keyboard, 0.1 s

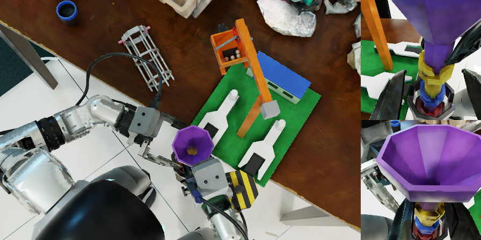R 23 857 144, -36 29 89, 93 2 37, 28. L 6 881 156, 91 16 -39, -39 -2 -92, 64. Camera 987, 0 97 24, 100 0 0

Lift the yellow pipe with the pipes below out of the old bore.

R> x28 L> d2 s1
